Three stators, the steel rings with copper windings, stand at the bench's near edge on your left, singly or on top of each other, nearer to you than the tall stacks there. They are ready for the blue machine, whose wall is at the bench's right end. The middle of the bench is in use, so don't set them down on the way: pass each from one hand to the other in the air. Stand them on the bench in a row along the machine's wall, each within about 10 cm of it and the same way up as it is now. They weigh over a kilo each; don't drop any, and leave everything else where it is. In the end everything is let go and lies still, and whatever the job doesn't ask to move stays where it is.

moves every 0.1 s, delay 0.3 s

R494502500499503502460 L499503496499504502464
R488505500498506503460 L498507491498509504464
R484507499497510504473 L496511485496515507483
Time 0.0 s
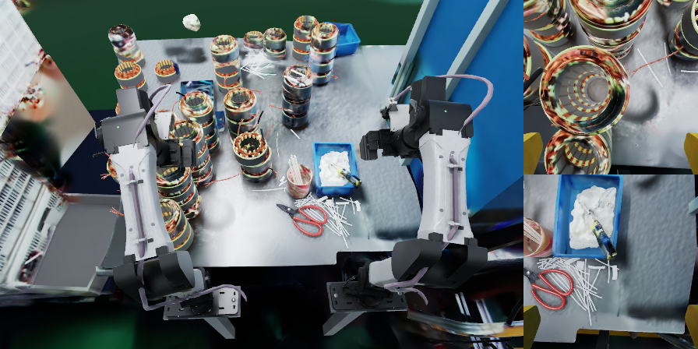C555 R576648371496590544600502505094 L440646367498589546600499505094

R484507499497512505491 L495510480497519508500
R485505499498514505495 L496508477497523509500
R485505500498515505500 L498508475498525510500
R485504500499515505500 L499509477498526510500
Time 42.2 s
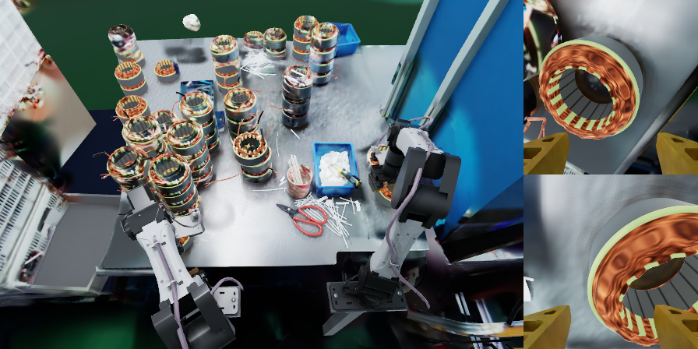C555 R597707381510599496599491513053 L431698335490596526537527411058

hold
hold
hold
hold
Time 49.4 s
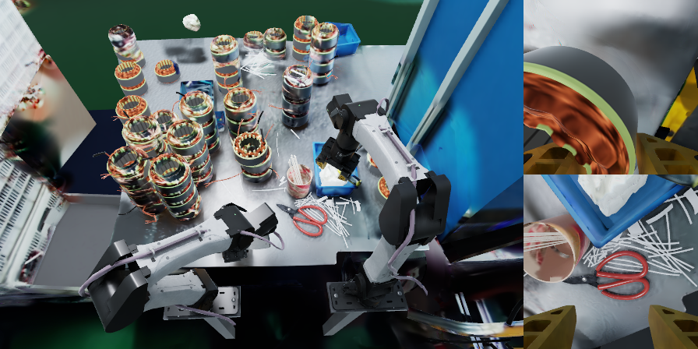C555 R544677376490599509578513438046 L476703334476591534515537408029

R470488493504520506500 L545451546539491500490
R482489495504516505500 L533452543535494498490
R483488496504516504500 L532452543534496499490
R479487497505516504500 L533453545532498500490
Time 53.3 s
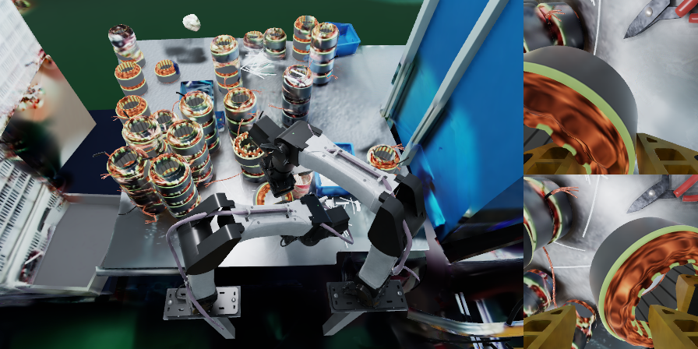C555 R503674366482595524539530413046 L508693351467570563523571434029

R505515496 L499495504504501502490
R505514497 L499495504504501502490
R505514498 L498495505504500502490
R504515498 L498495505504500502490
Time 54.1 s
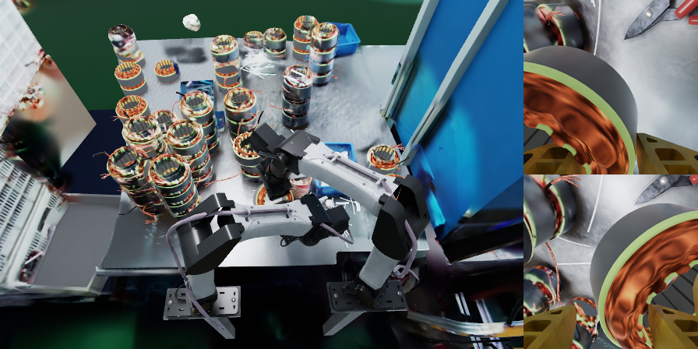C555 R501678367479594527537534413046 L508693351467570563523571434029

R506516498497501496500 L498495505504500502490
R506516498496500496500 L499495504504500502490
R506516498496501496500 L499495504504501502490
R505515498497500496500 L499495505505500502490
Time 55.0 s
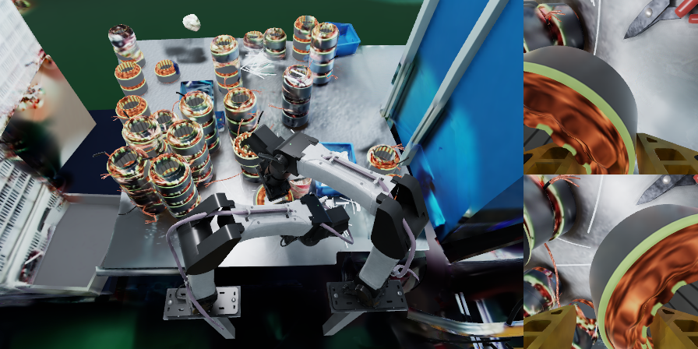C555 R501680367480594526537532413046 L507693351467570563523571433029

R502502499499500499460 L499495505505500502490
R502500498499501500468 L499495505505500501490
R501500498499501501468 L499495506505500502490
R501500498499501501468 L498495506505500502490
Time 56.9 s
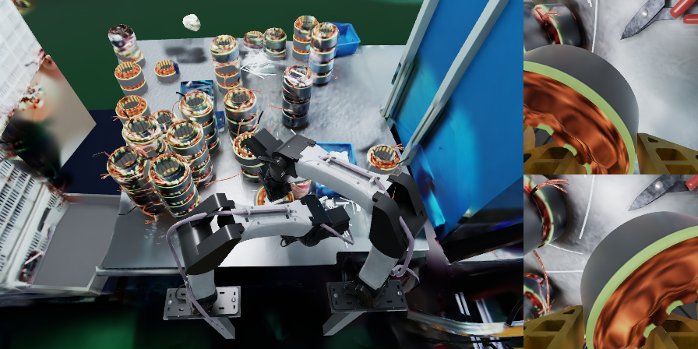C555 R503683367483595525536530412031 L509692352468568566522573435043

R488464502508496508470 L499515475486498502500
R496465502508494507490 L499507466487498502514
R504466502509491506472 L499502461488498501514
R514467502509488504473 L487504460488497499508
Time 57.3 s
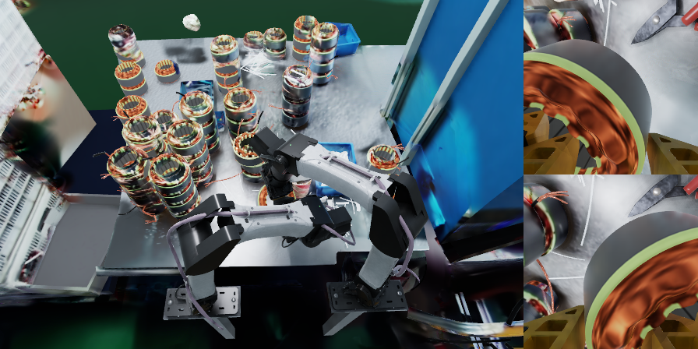C555 R503684368482595525533529410028 L509690351468568566522574436044

R525467502510485503473 L475508462487495498500
R532468501510480500490 L462509469484494496500
R536472498510474498490 L451514475481493497500
R536475494509470496490 L445519478477493498500
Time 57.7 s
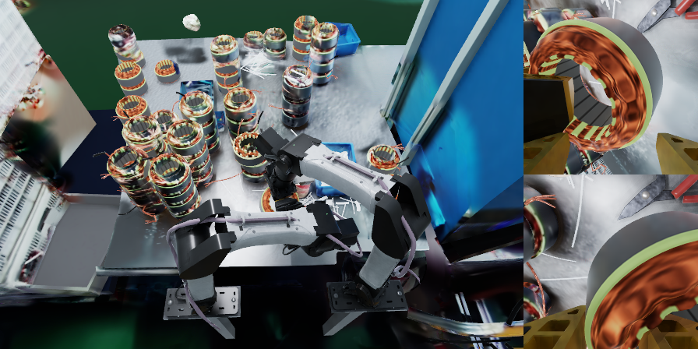C555 R508684367482596521536527411028 L509682343472566569521575437058

R533473496509468497490 L449527474472496500500
R529470501511468498490 L456534471469498502500
R530471501511468498490 L464538469467500502500
R531478500511468497490 L476542469467502503500
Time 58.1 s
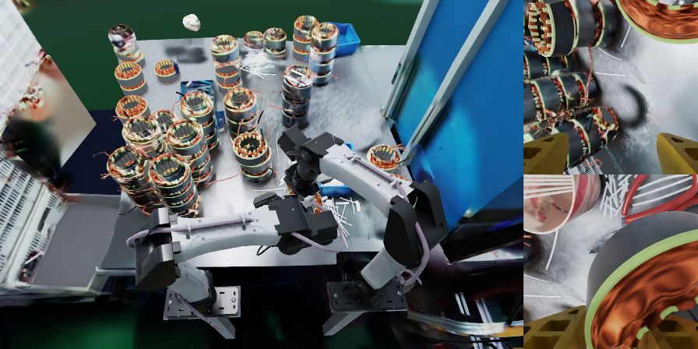C555 R524686363488598513553517417028 L495671344478567570536573442058

R533484499510469495490 L484544469468503504500
R533488499509469494490 L493547469470504506500
R534489500509470494490 L498548470471504506500
R535489501509470493490 L500549471472503506500
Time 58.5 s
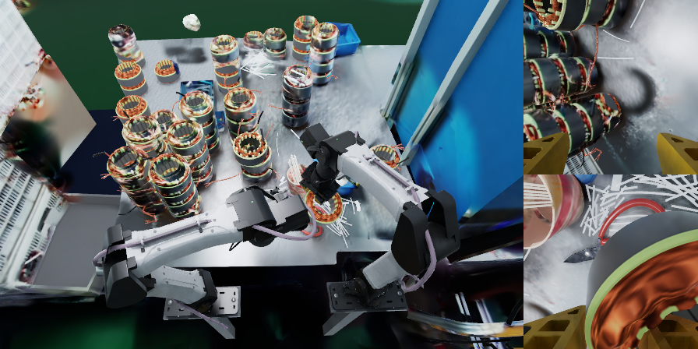C555 R536687362489599509570514430028 L485667343480572567541568439058

R536490502509470492490 L500548471472503506500
R538491502509470491490 L500547471473503505500
R541492502509470490490 L501547471473503505500
R543492503508471488490 L503542473475502503500
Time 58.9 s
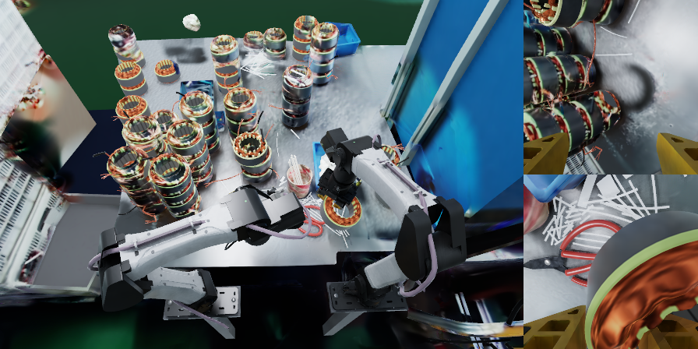C555 R548691358492600504583509446028 L484668343480573566540567438058

R544492504508471487490 L505534476478501501500
R546492505508471486490 L506525478481500498500
R548492504508471485490 L506518481484500496500
R550492504507470484490 L506514484487500495500
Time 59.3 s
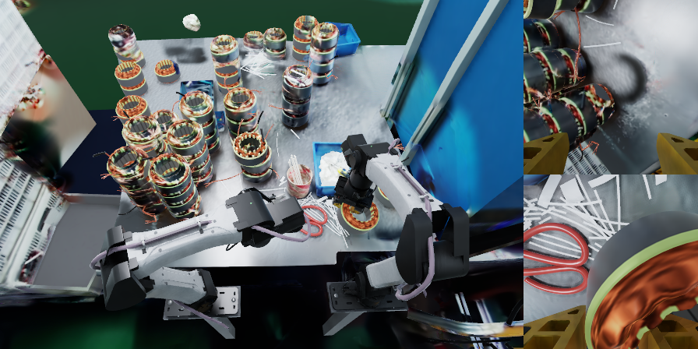C555 R560695355496600500593504463028 L483675340475577559534564431058

R551491506507470484490 L505512486489500496500
R553491506506471483490 L505509489491500496500
R555491506506471482490 L504506492493500497500
R556490506505474482490 L503504494496500498500
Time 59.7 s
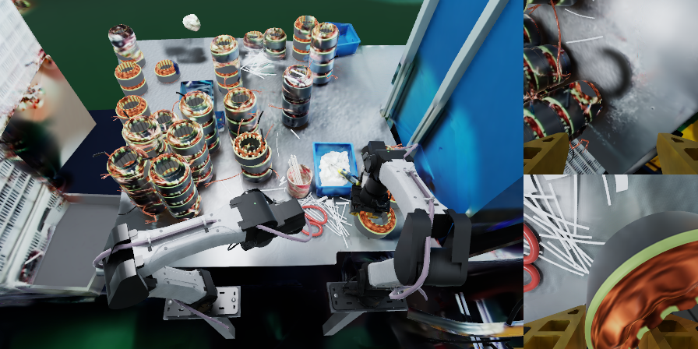C555 R572699351500600498598499481028 L483678338475582552534558426058

R557489506505477482490 L502502497
R558490508505481484490 L502501499
R559492510504485485490
R549499510503487486490
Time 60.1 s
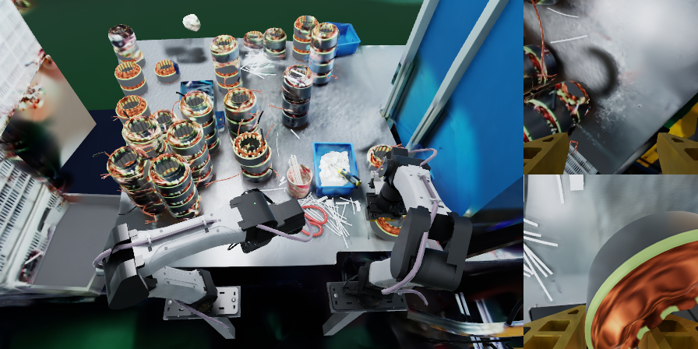C555 R585703349504600499600495497028 L484679336477585547536553423058

R540508511501488487490
R527509510501489488490
R521508509501491489490
R519504510502492489490
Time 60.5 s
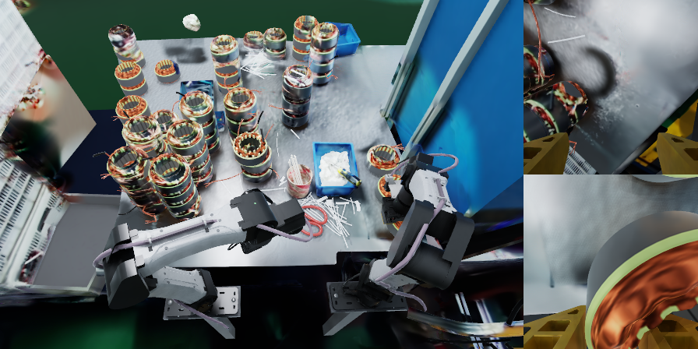C555 R597707349508600502600492502028 L484679335477585547536552422058

R521502513503494489490
R516499511502494491490
R510498508500494494490
R503500504498494498490
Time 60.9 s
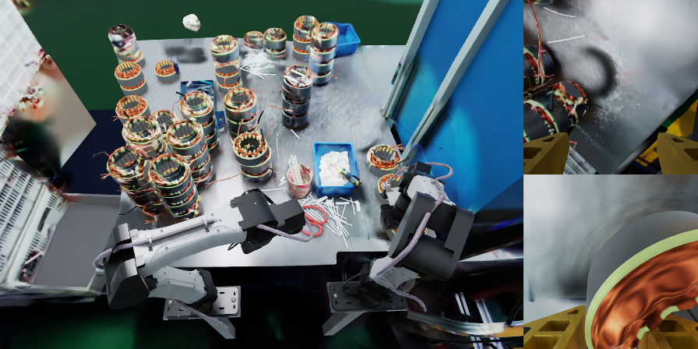C555 R597714348508600501600492505027 L484680335477585547536552422058

R499503502497494500490
R500503502498494500527
R501502503498494500528
R501502503498494499522
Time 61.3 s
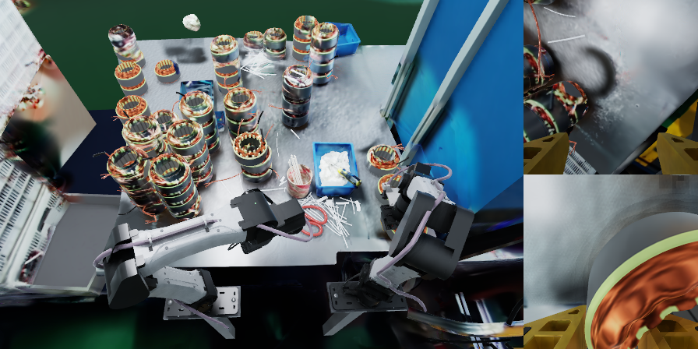C555 R598715348508600501599491505027 L484680335477585547536552423058

R501502503499494499500
R501501504499494499500
R501502503498494499500
R501501503499495499500
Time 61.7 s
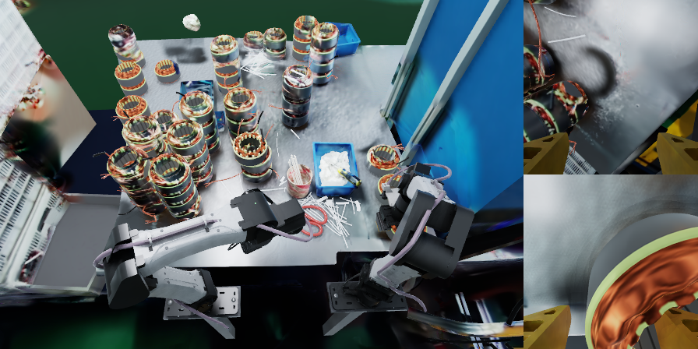C555 R598715348508600501599492505053 L484679336477585547536553423058

R502500503499496499500
R502487503
R502475504
R503462507503500498500
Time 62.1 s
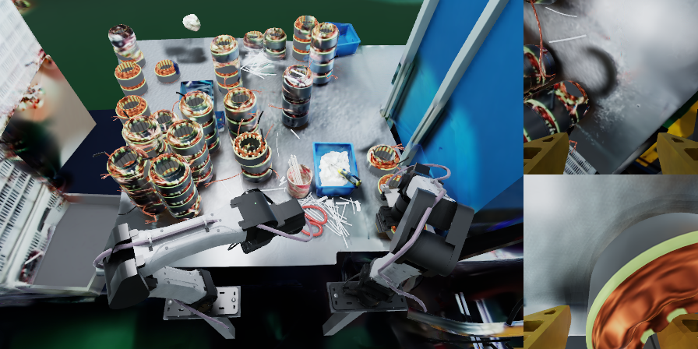C555 R597716348508600499599492509053 L484679336477585547536553423058

R505456511505500497500
R505464511507500496500
R501470510506500497500
R495474506504500498500
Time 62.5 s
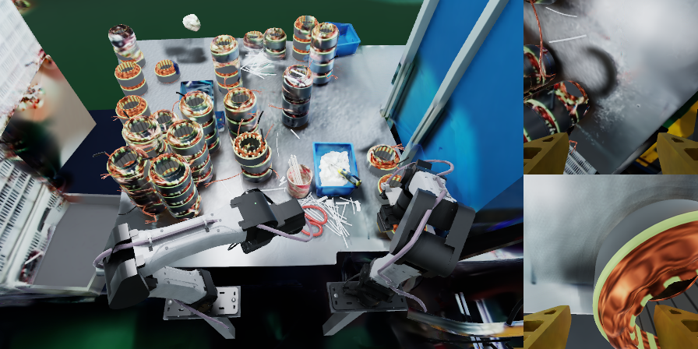C555 R597708347506600495599495510053 L484679336477585547536553423058

R494473507505501497500
R496474509506502497500
R498479508505503497500
R499482507505503497500
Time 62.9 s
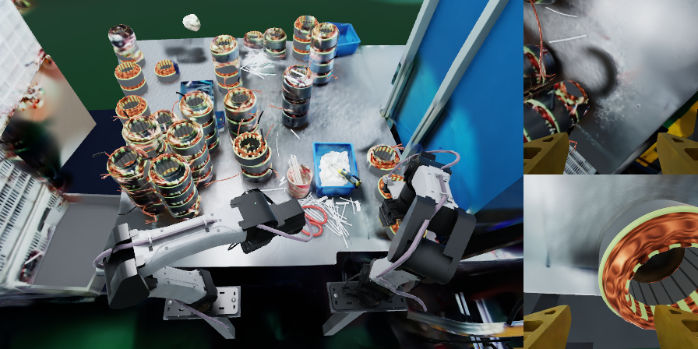C555 R595702347507600496599494513053 L484679336477585547536553423058

R498483505505503498500
R498481505505503498500
R498481506505503497500
R498481507505503497500
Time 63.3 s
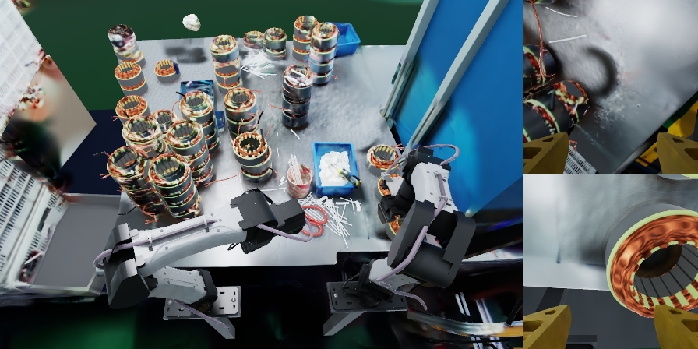C555 R594699348507600496599494513053 L484679336477585547536553423058

R499484506505503498500
R501486506505503498500
R501488505505503498500
R501489505505503498500
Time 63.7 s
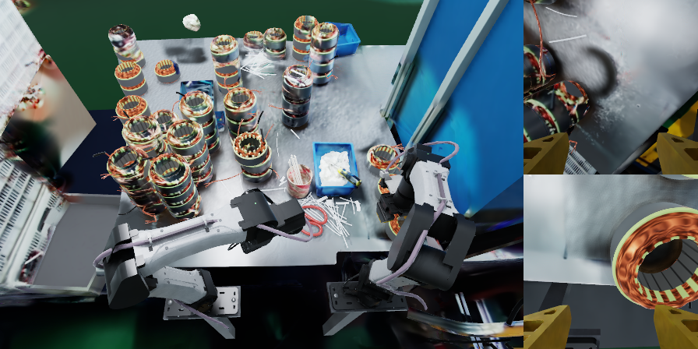C555 R592696348507600496599493513053 L484679336477585547536553423058

R501489505505503498500
R501489505505503498500
R501491504504502498500
R500495502
R500498501
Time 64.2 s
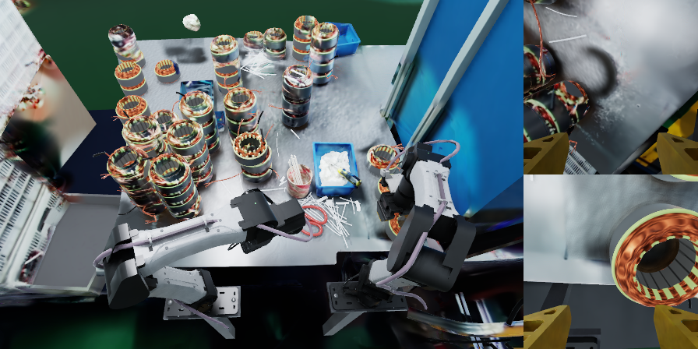C555 R593695348508600498599492512053 L484679336477585547536553423058

hold
hold
hold
hold
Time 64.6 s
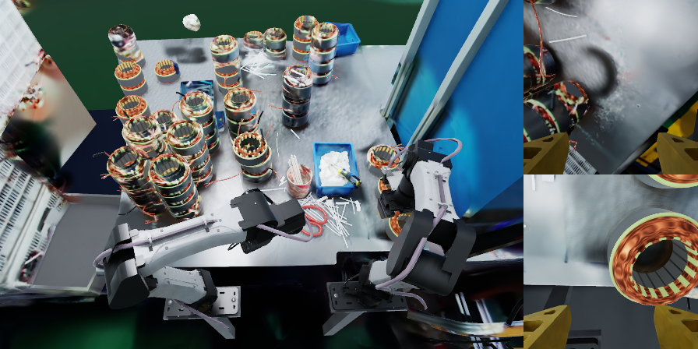C555 R593693349509600500599491510053 L484679336477585547536553423058

hold
hold
hold
hold
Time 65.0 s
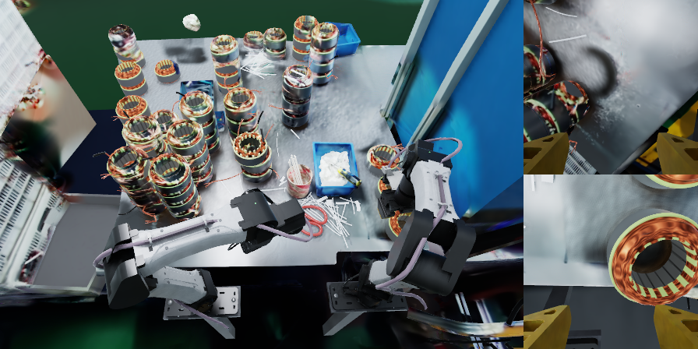C555 R593693349509600500599491510053 L484679336477585547536553423058

hold
hold
hold
hold
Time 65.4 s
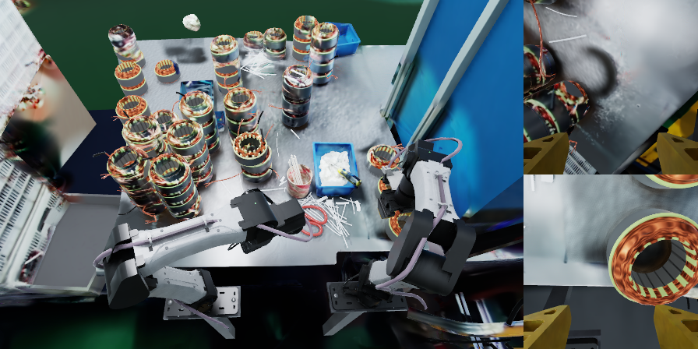C555 R593693349509600500599491510053 L484679336477585547536553423058

hold
hold
hold
hold
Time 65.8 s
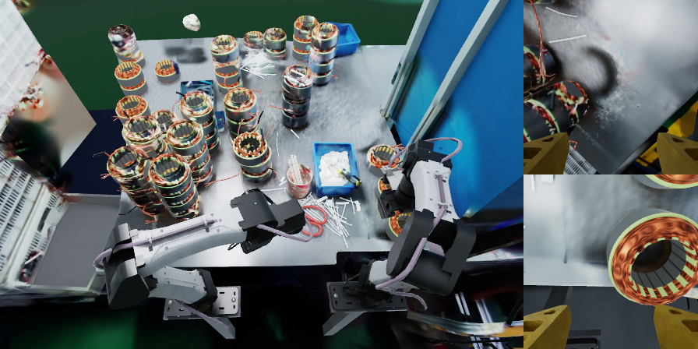C555 R593693349509600500599491510053 L484679336477585547536553423058

done
